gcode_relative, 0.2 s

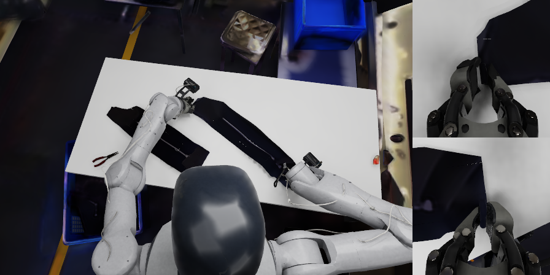R 268 -361 24, 15 -17 -97, -77 -64 -1, 9. L 644 70 17, 42 -40 -81, -68 -73 1, 10. Camera 74 6 1144, 34 0 -94, -2 -100 -1

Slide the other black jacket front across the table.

T1 G91 G1 X-6.3 Y13.3 Z-0.2 A0.5 B0.4 C-1.2 S0.0
T2 G91 G1 X2.6 Y5.7 Z0.2 A0.2 B0.2 C-1.3 S0.0
